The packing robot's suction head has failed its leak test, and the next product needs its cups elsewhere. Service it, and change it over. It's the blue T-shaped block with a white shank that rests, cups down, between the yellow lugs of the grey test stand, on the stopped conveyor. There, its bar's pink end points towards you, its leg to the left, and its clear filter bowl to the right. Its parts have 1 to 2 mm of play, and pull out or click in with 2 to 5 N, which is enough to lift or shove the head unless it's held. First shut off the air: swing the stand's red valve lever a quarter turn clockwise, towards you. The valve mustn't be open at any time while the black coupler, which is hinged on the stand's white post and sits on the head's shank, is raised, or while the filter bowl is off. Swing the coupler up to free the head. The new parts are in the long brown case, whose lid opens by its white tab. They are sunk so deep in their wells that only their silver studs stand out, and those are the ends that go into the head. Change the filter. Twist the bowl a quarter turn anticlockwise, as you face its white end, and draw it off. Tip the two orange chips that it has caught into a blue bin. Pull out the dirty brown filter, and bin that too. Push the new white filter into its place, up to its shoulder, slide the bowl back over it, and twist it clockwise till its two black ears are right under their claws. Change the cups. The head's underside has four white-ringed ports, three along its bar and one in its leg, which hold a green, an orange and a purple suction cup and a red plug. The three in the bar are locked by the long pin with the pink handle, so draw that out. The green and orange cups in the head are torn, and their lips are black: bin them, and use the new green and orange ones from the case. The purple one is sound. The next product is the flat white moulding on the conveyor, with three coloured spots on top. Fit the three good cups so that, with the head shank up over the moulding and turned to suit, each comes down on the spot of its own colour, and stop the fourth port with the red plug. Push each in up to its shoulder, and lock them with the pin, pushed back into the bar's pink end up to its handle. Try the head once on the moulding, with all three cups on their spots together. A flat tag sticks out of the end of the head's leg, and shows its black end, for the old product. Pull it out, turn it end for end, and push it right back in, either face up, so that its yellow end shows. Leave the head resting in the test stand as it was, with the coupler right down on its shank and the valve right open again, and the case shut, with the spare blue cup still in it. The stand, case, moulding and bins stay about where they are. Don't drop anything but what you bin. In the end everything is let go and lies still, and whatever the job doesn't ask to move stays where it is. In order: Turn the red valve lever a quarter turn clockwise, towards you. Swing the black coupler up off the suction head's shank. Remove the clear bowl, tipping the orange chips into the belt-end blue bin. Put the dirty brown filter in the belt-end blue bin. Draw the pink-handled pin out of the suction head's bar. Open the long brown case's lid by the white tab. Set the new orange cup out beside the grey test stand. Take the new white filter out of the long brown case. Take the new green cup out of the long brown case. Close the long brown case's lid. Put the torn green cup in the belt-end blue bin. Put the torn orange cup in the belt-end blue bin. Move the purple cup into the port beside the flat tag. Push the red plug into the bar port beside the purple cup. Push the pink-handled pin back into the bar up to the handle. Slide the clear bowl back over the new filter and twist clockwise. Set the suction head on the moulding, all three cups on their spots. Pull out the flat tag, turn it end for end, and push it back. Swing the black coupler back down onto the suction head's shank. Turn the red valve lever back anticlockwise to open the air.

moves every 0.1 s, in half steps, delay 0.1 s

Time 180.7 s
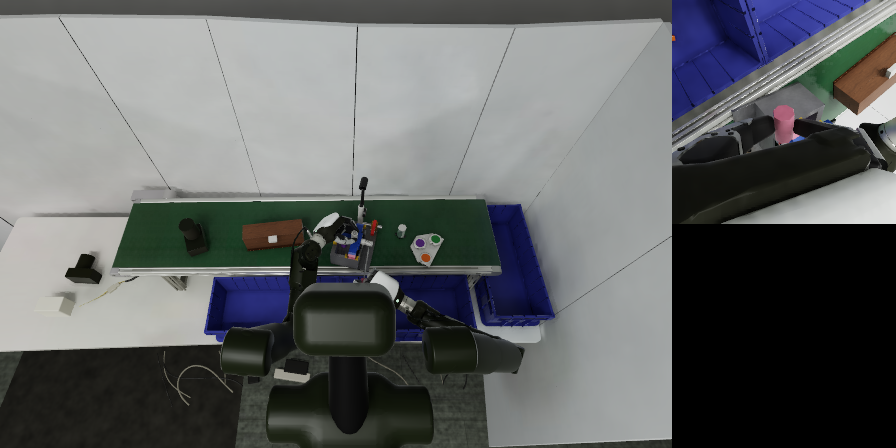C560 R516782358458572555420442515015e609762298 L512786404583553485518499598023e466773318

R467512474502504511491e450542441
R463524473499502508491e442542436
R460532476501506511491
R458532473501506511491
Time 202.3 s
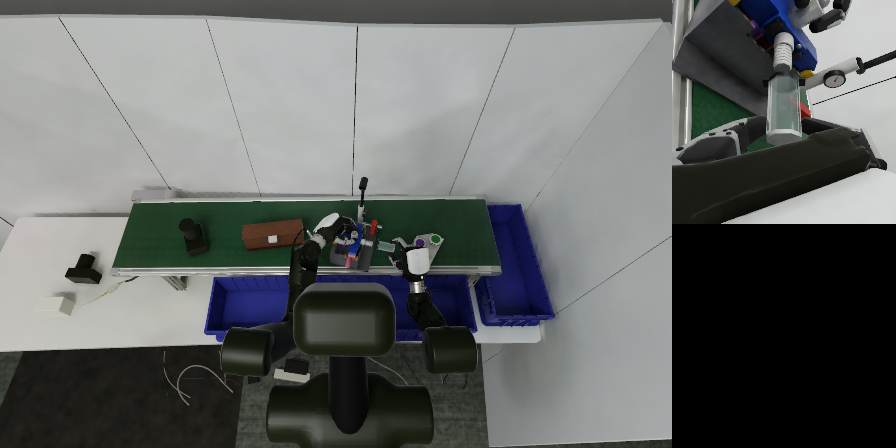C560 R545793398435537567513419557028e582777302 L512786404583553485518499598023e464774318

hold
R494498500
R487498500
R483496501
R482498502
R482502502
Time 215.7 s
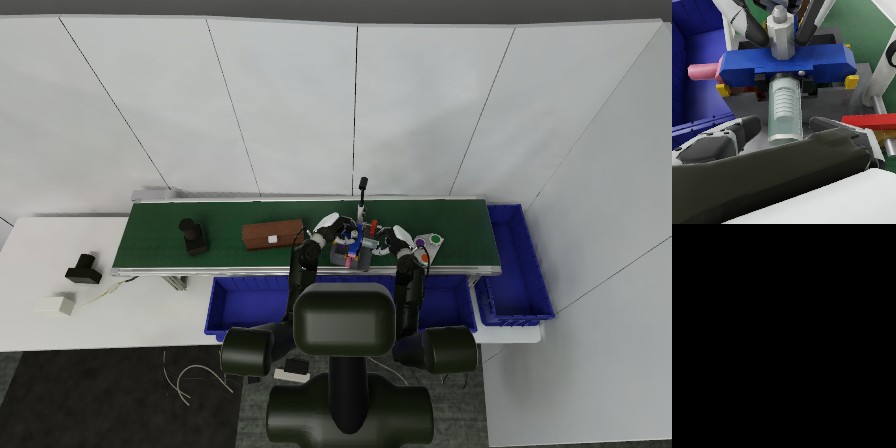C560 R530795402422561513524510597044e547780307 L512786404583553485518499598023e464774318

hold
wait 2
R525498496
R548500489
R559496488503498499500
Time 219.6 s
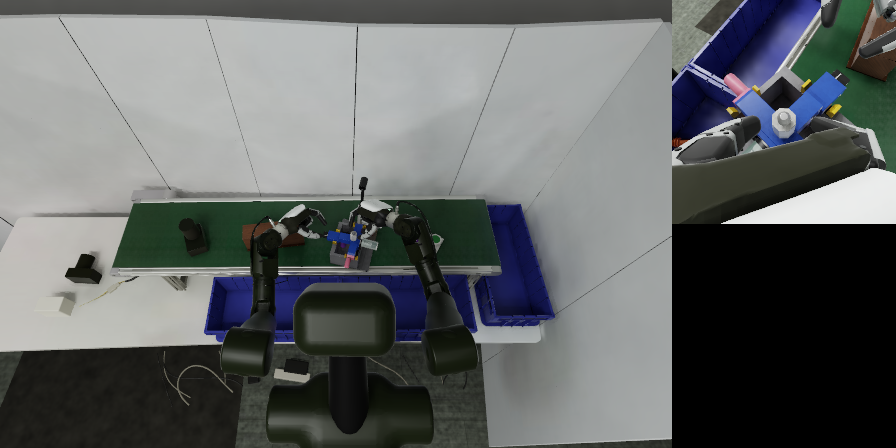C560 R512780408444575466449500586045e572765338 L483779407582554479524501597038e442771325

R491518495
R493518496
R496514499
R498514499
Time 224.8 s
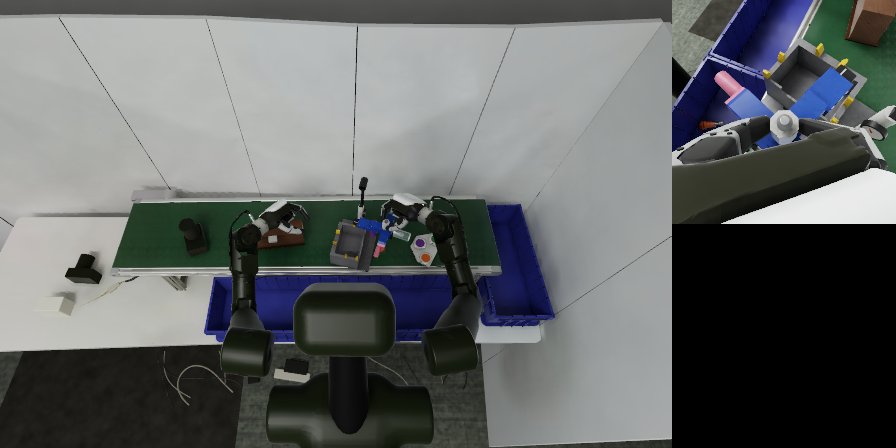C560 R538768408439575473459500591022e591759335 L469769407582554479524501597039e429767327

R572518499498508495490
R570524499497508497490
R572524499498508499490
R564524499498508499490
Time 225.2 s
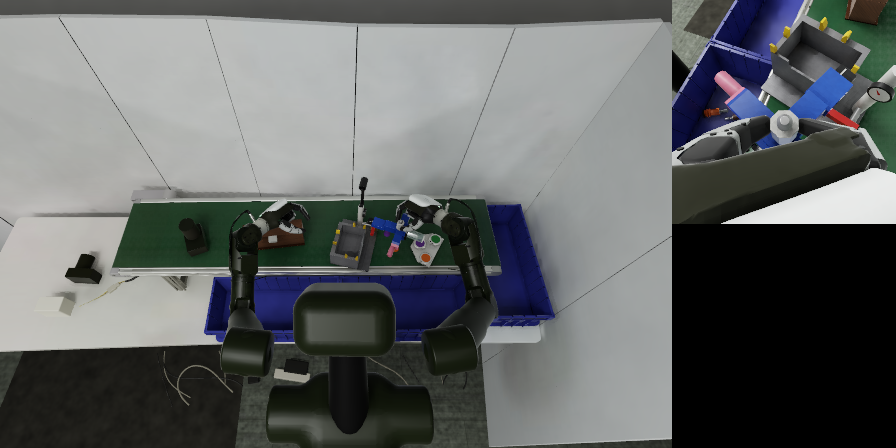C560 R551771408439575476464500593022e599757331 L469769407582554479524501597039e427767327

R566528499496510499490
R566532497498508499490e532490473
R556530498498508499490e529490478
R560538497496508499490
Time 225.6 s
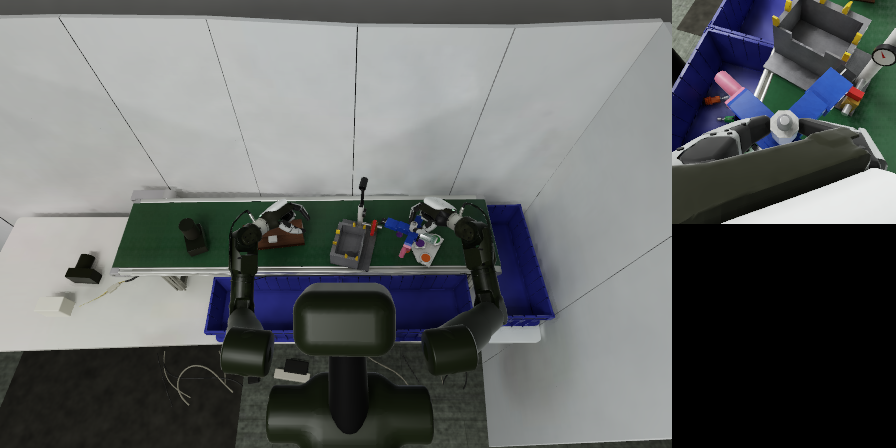C560 R563775409438575480469500595022e604756327 L469769407582554479524501597039e427766326

R557540494496506499490
R556538496496508499490
R537524496496506499490
R528520497 Le490496499
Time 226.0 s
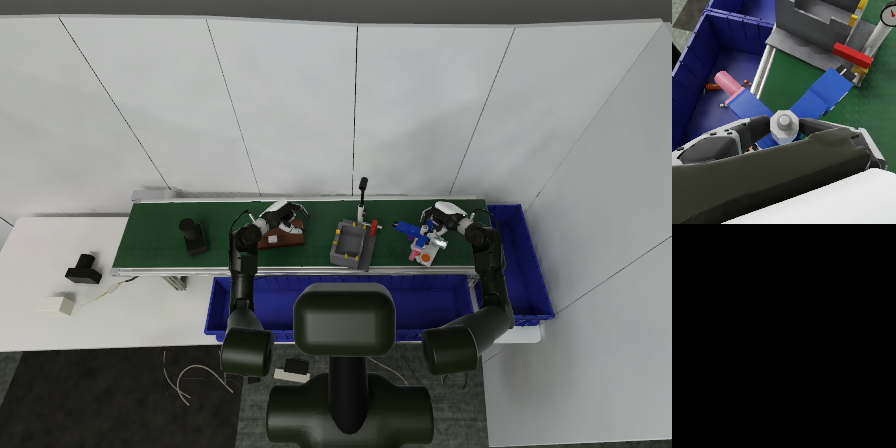C560 R572781408437576481473501596022e607755324 L469769407582554479524501597039e427766326

R528518497500502500490 Le489496501
R532520498
R528518497498504499490
R522514497
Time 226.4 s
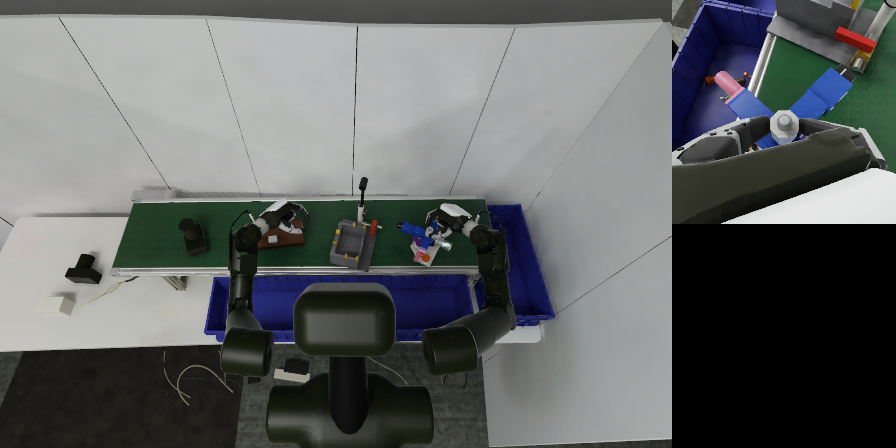C560 R577783408437576482474501597022e608755323 L469769407582554479524501597039e426766326

R518512498498504499490
R518512498
R520512498e515488494
R520512496e516486495
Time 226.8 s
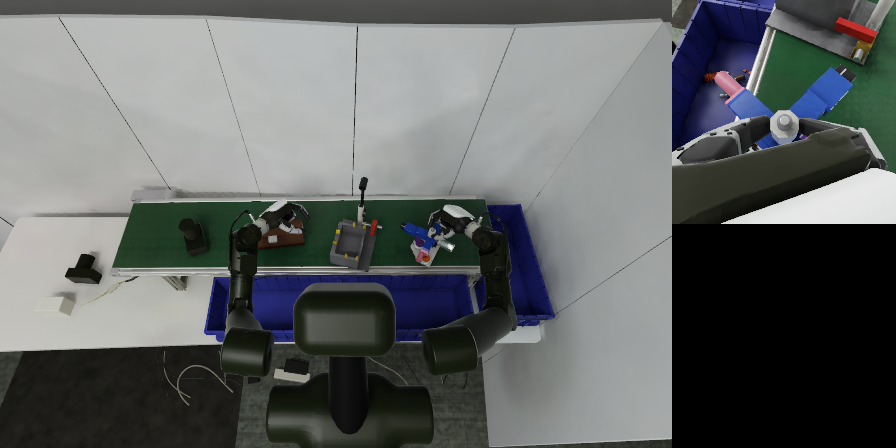C560 R579785408436575483476501597022e609754323 L469769407582554479524501597039e426766326

R516512495
R508508496
R503504499
hold
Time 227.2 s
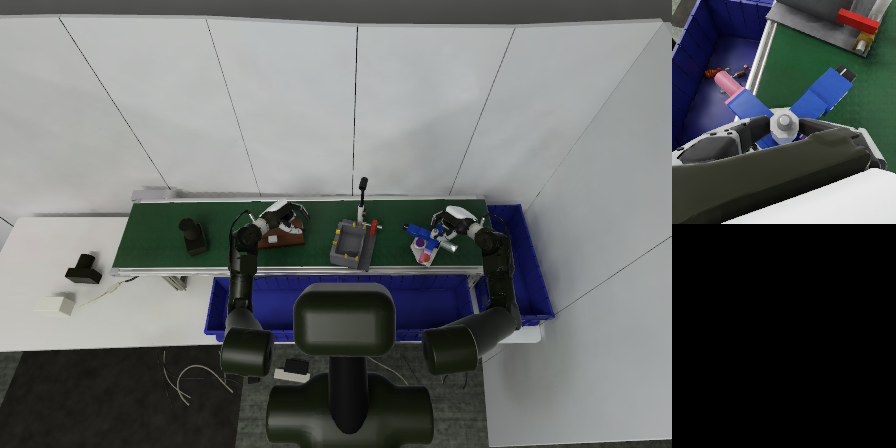C560 R582786408437576483476501597022e610753322 L469769407582554479524501597039e426766326

hold
hold
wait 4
R500506500500502500490
R502512501
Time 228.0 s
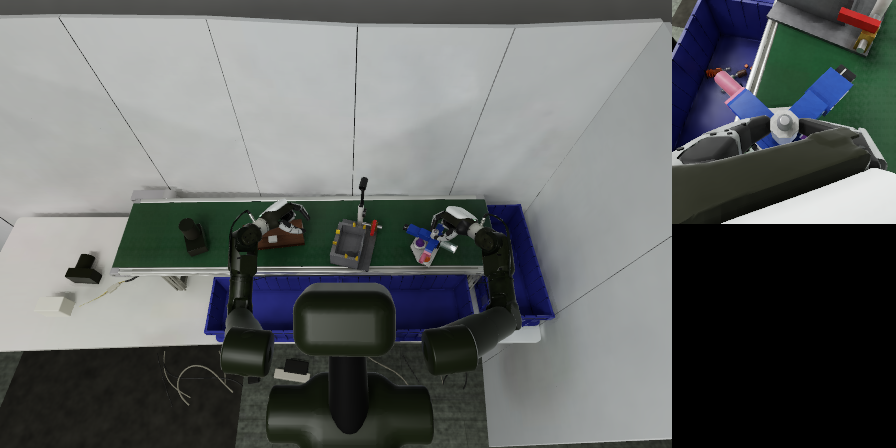C560 R582787408437576483476502597022e610753322 L469769407582554479524501597039e426766326

R503518499
R503522499496502499490
R501522498
R499520497
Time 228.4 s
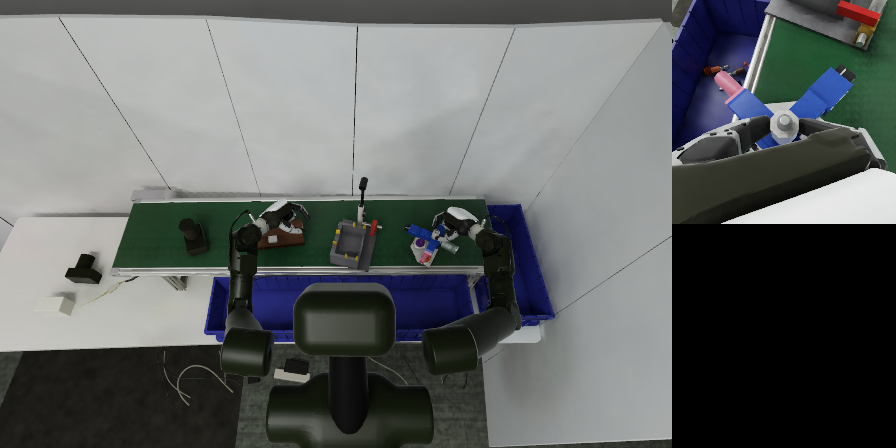C560 R583789408437576484477502597022e610753322 L469769407582554479524501597039e426766326

R499520497e506498496
R499516497e508494496
R498516493
R502514494
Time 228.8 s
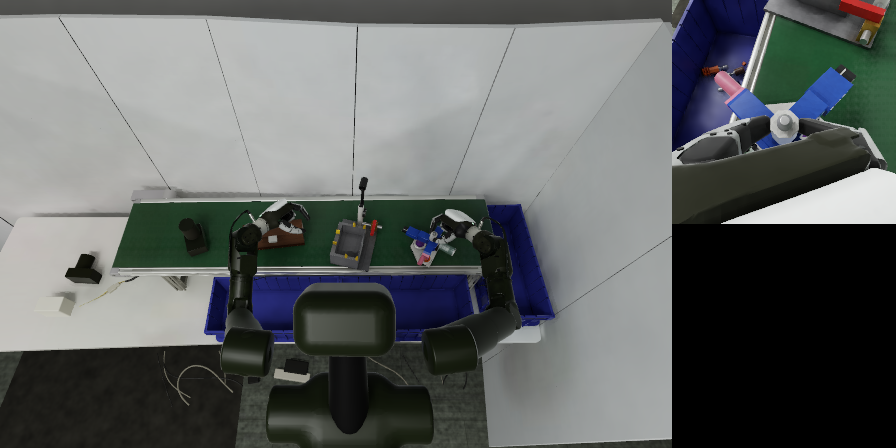C560 R582791408437576483477502597022e610753322 L469769407582554479524501597039e426766326

R500514494
R501518492
R499524489
R499524489
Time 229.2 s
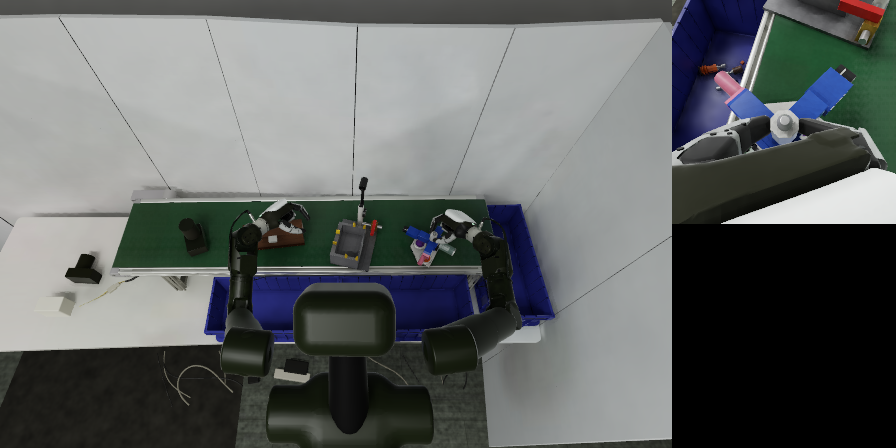C560 R582792408436576484477501597022e610753322 L469769407582554479524501597039e426766326

R501524490e507498492
R502526488e507496492
R500500500500500500490
R500500500
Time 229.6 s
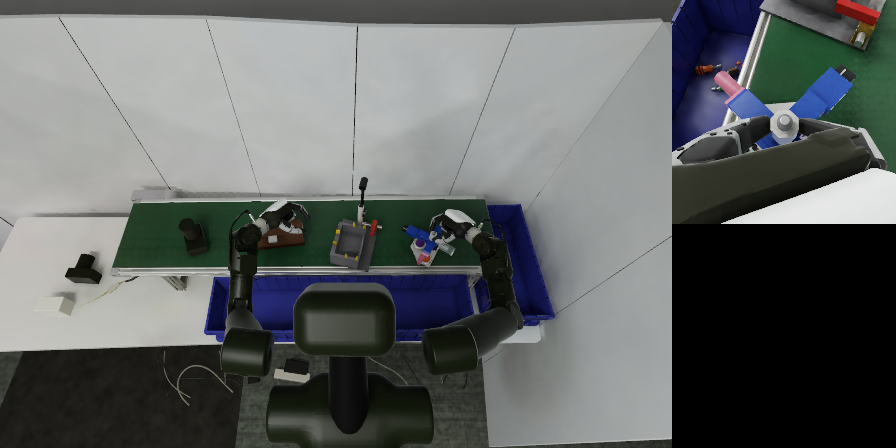C560 R581792409436575486478498597022e611752322 L469769407582554479524501597039e426766326

R499506497
R500508494
R502504494
R503498492495500496490
R503500492493500496490
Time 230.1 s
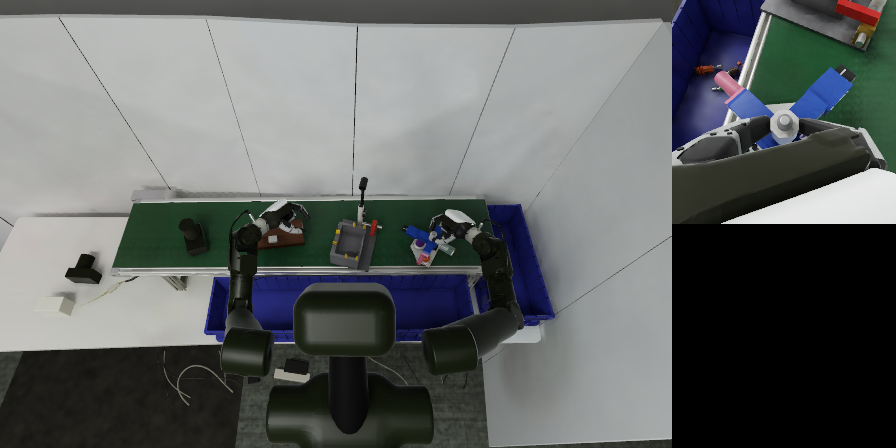C560 R581792408436575486478499597022e611752322 L469769407582554479524501597039e426766326

R503502492493498496490
R501510496
R501514498
R501520496
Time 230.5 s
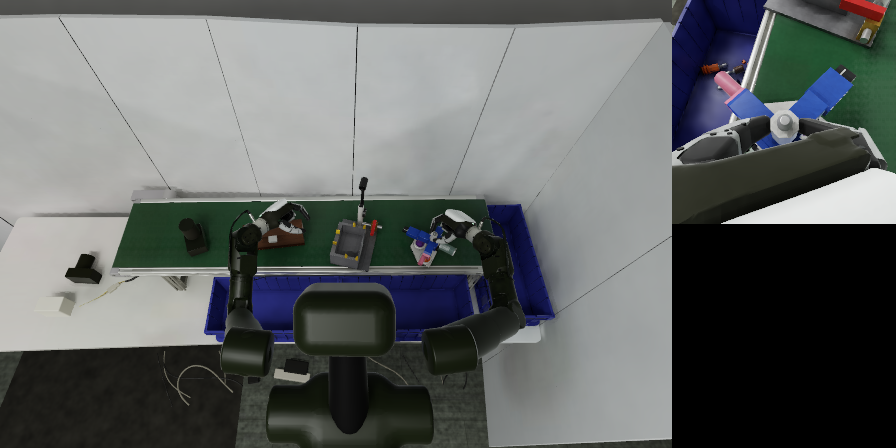C560 R582791408437576484477502597022e612751322 L469769407582554479524501597039e426766326

R501524496
R502522494e504496499
R502518494e505494498
R503518491495500496490
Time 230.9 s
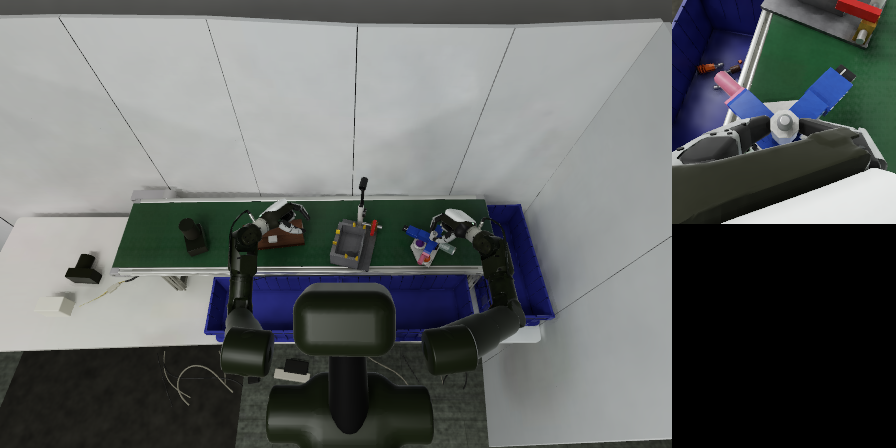C560 R582792409436576485477500597022e612751323 L469769407582554479524501597039e426766326

R503518491
R503518491
R503516491
R502512494
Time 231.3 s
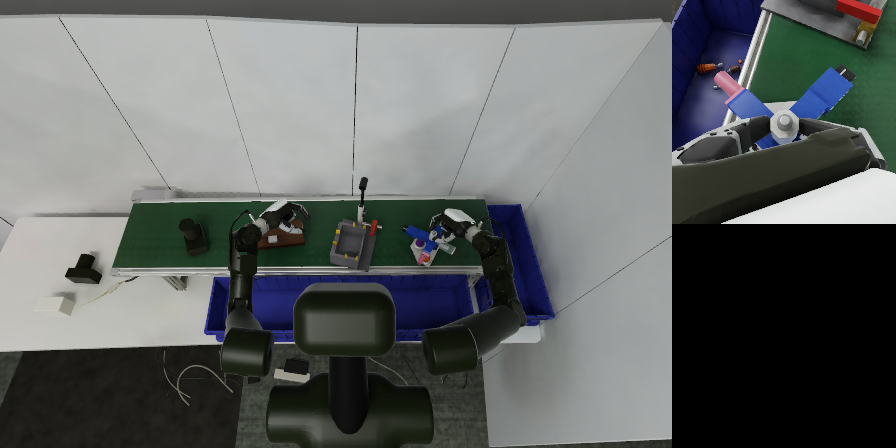C560 R581792409437576485477500597022e612750323 L469769407582554479524501597039e426766326

R502512494
R502498494
R504484495
R502484494
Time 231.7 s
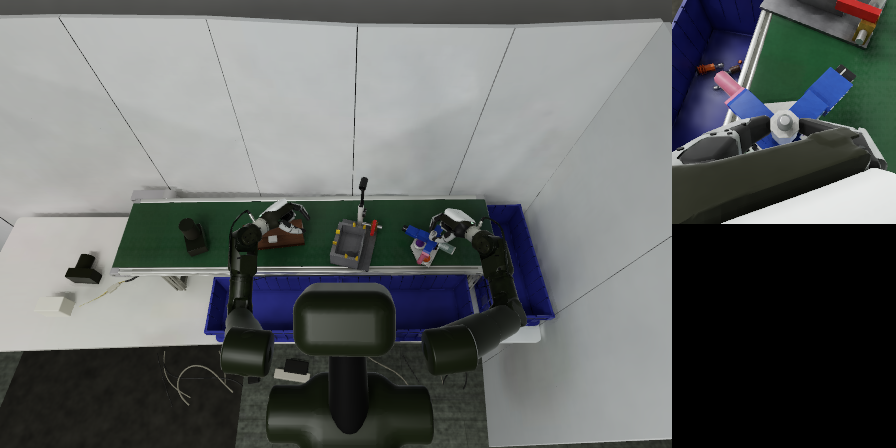C560 R582791409437576485477501597022e612750323 L469769407582554479524501597039e426766326

R501486496
R500488500
R497488501
R497488503
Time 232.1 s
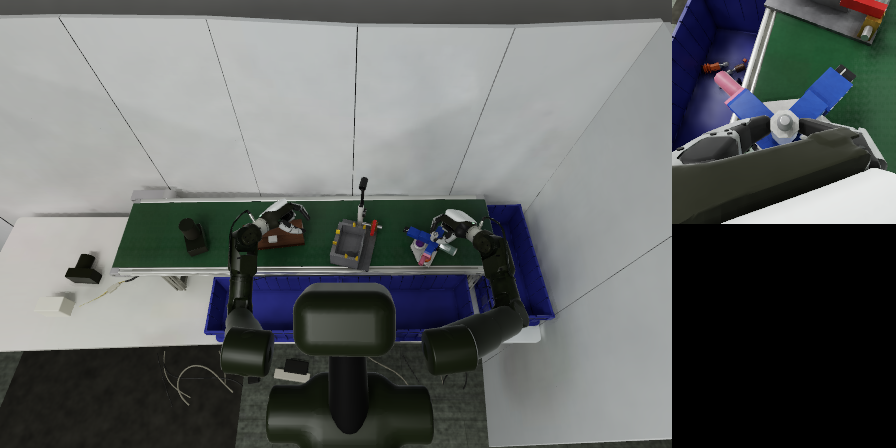C560 R582791408438577483478503597022e613750322 L469769407582554479524501597039e426766326

R497488503
R497488503
R497492501
R497494501
R499496502
hold
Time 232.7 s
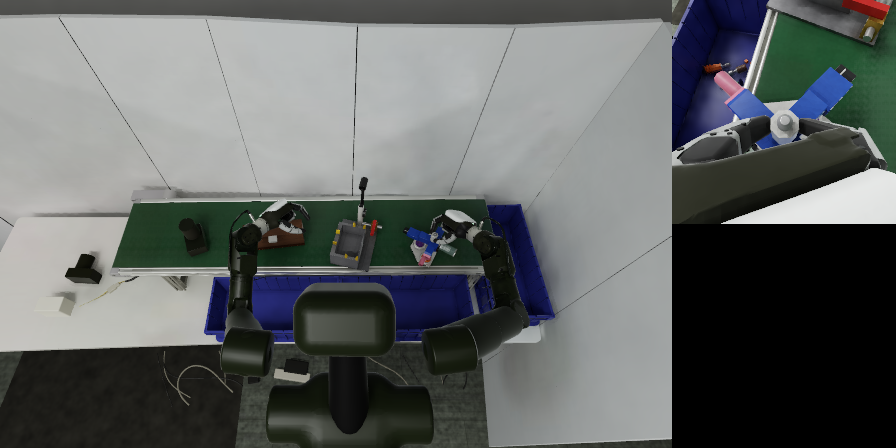C560 R582791407438576483477503597022e613750322 L469769407582554479524501597039e426766326

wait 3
R499498504
R500500506
R499506504
R499512504
R499510502
R499508502
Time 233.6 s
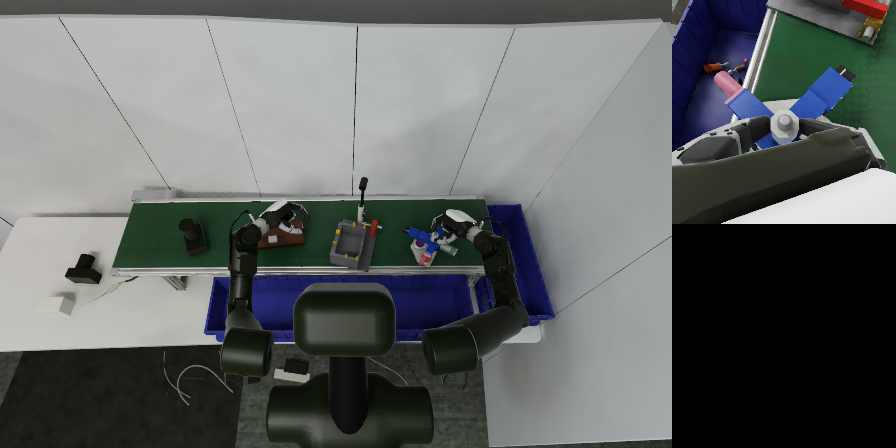C560 R583791408438576483477503597022e613750322 L469769407582554479524501597039e426766326

R502508501
R500508500
R500506500
R500506500
R500506500
R500506500
R501504498
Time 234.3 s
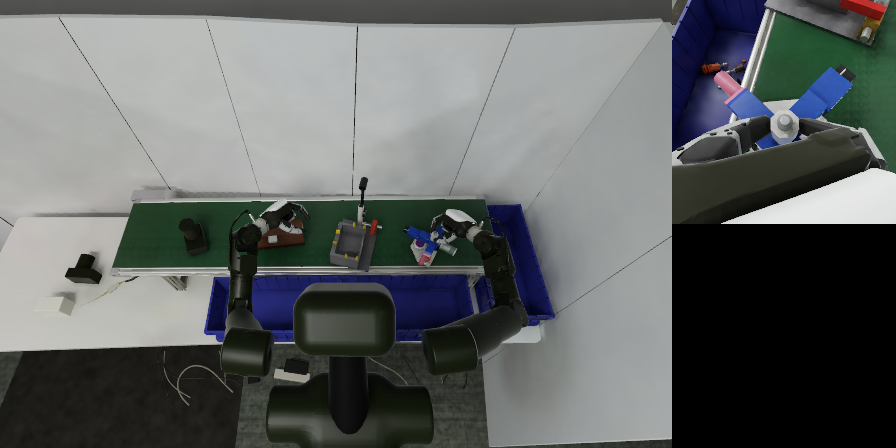C560 R582791408437576484477502597022e613750322 L469769407582554479524501597039e426766326

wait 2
R502502501500500500514
R502502501500500500514
R501502498498500499510
hold
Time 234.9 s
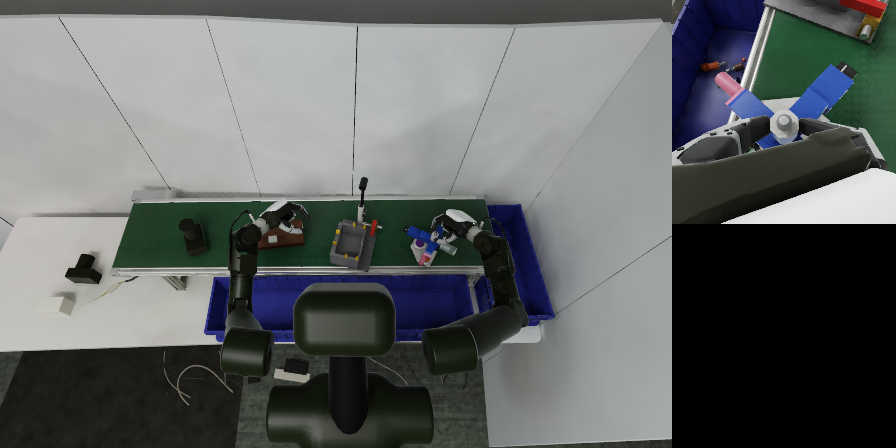C560 R583792408438577484478502597023e613750322 L469769407582554479524501597040e426766326

hold
hold
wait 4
R500500500500500500473
R502500501500500500473
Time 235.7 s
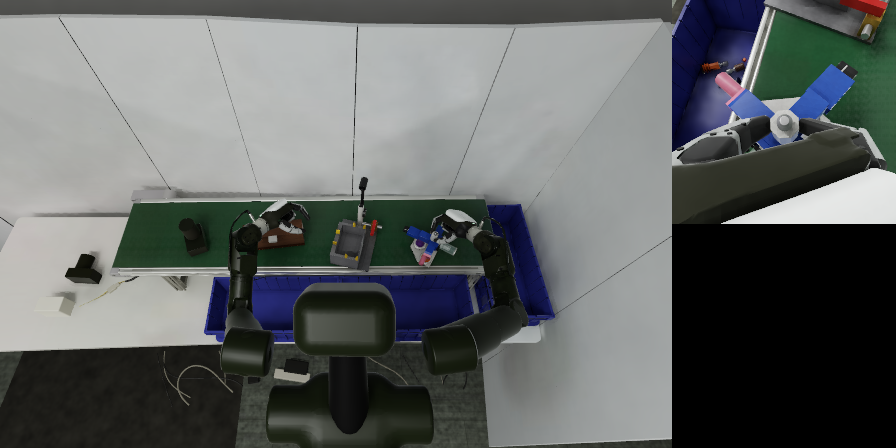C560 R583792408438577484477503597023e613750322 L469769407582554479524501597040e426766326

R500500500500500500484
R500500500500500500484
R500500500500500500484
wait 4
R500474500
R497446501
R472432501504496501490
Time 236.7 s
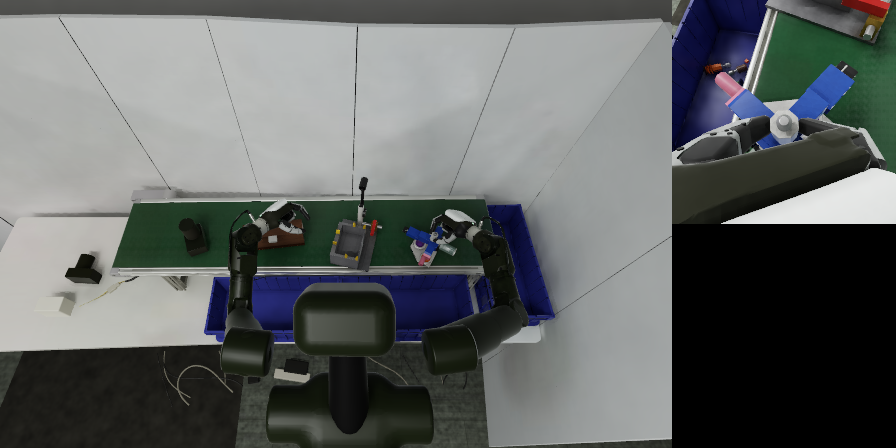C560 R582791407438576481477505597023e613749322 L469769407582554479524501597040e426766326

R453424507508494503490
R434432507507492504490
R428440507506490502490
R435452505506492502490
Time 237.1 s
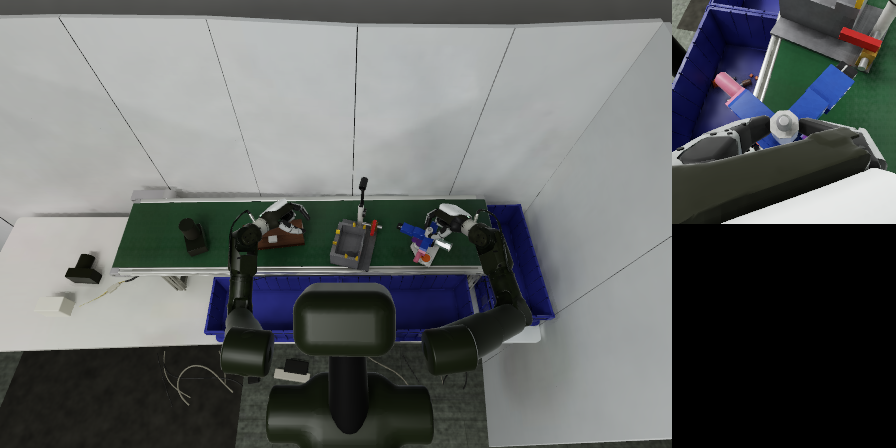C560 R574781407439577480474505597022e614748323 L469769407582554479524501597040e426766326

R433456505506492502490
R429458503506492502490
R439462505506492502490
R437466504506492502490
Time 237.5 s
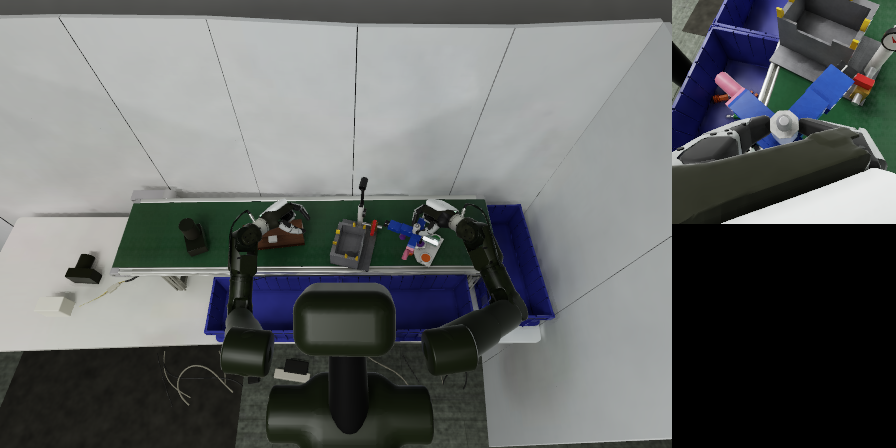C560 R562775407439576477470505595022e612748327 L469769407582554479524501597040e426766326

R433468505504492501490
R437472504504492501490
R431474504506490502490
R427478505506492502490
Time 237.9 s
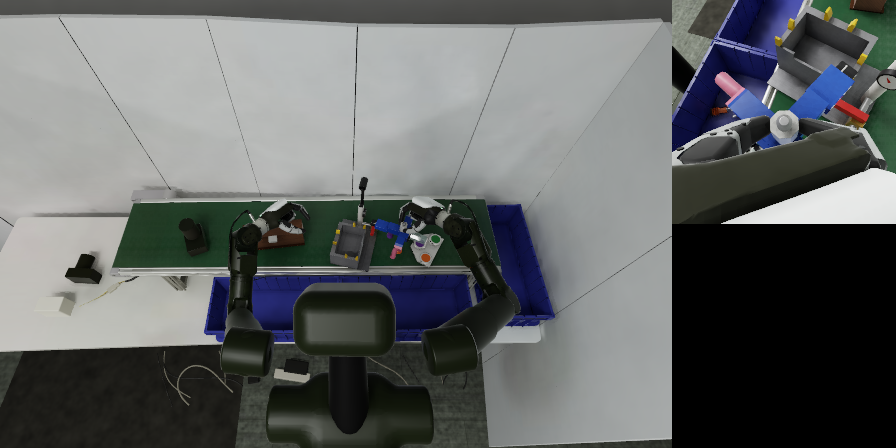C560 R551771407441576474465504594022e608749331 L469769407582554479524501597040e426766326

R429480503504492501490e457520528
R425482502503490503490e450522528
R421482503504492506490
R427482505505492504490
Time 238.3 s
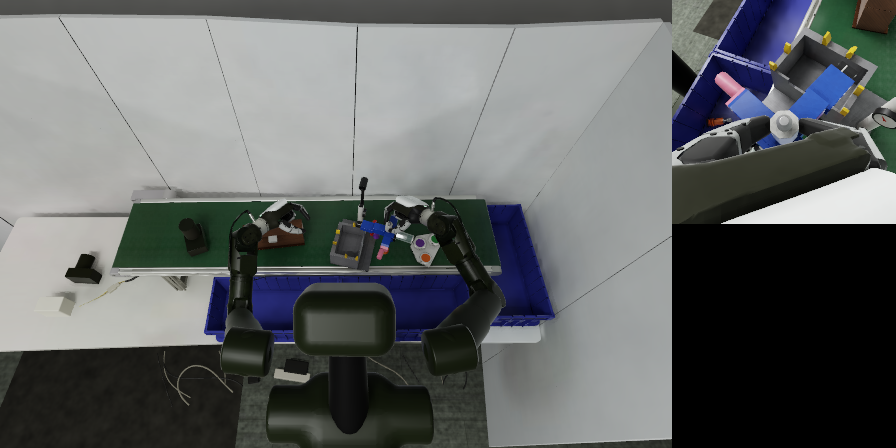C560 R538771406442576471461505592022e601752336 L469769407582554479524501597040e426766326

R425488502506490502490
R427490505504492501490e439522524
R431490504503492503490e436524520
R451486502502494507490
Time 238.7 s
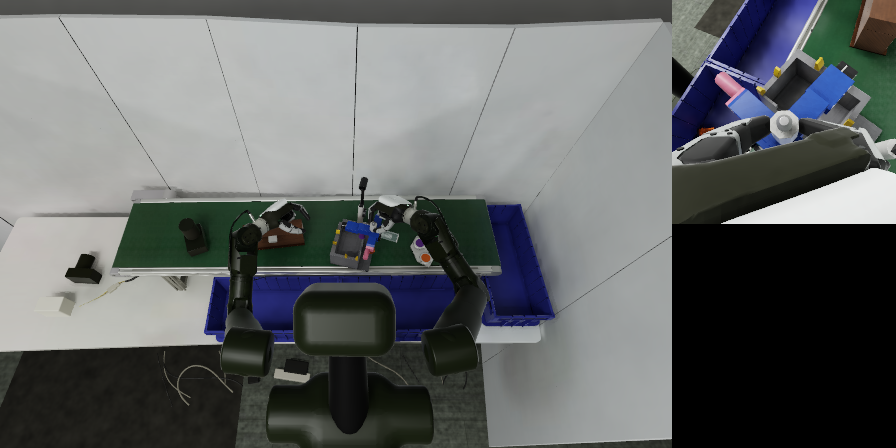C560 R525771406444577469456504590022e592755340 L469769407582554479524501597040e426766326

R465486505505496504490
R468488506
R468490506e464512507
R467490504503496503490e460514505
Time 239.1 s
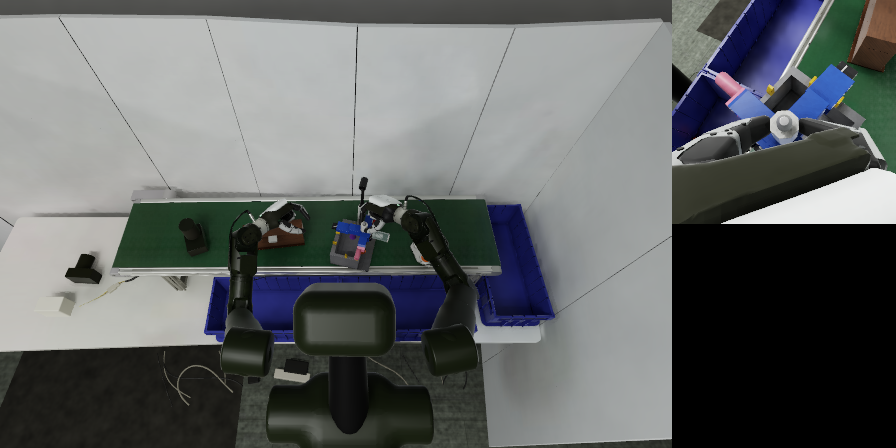C560 R518771406445577468454504589022e586757342 L469769407582554479524501597040e426766326

R472488501502496505490
R480490504
R483490507
R483488507
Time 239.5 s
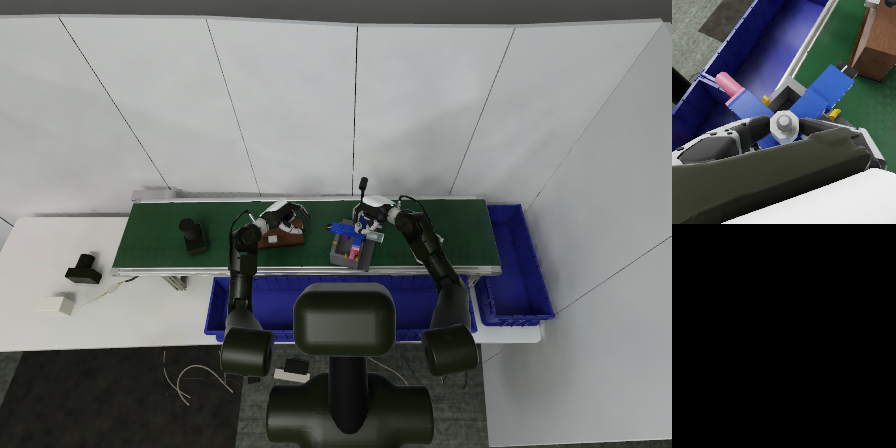C560 R514771406445576467452503588022e581759343 L469769407582554479524501597040e426766326

R482490504503498503490e472508503
R485490506e472510501
R489488502
R497490503
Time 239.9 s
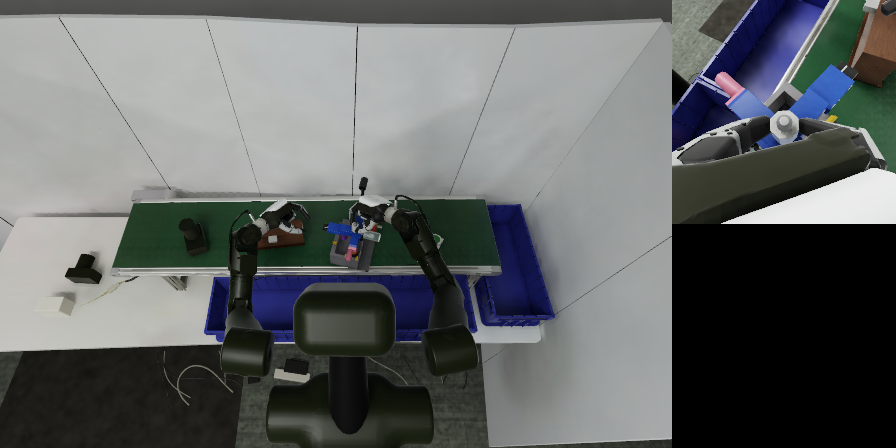C560 R511771406445576466451503587022e577760343 L469769407582554479524501597040e426766326

R501492504
R500490506
R500490506
R499492504
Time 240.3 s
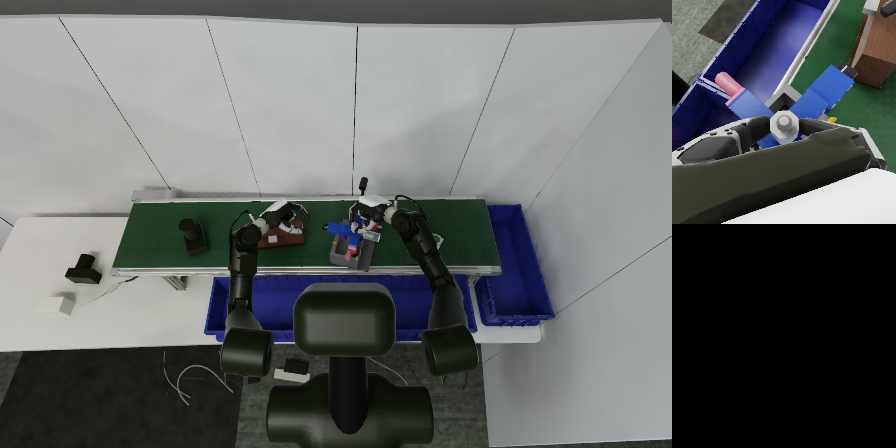C560 R511770406444576466451503587022e577760343 L469769407582554479524501597040e426766326

R497494503
R497494501
R499496502
hold
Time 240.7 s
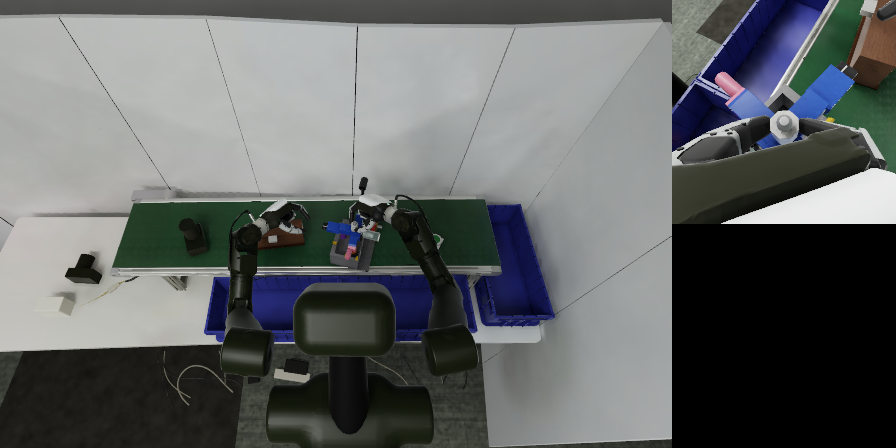C560 R511770406444576467451502587022e577760343 L469769407582554479524501597040e426766326

hold
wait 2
R501506498499502497490
R501512496498502495490
R500512494
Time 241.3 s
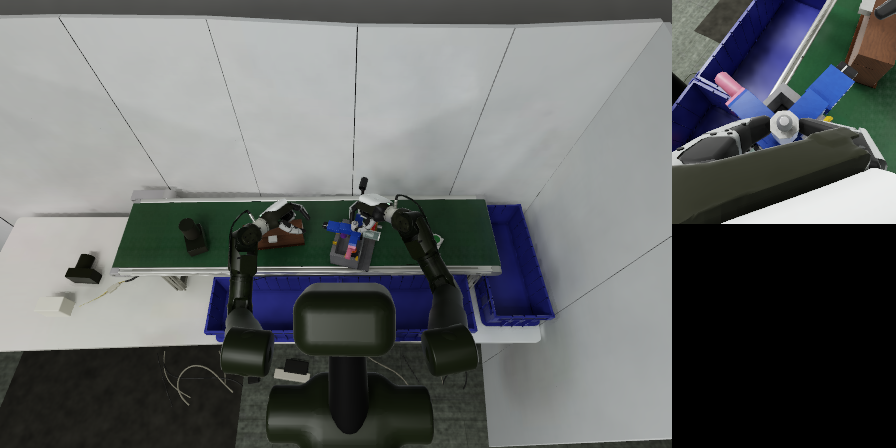C560 R511770407444577468452502588022e577760343 L469769407582554479524501597040e426766326

R498516493
R498518493e487514489
R499518496e485514489
R498518493
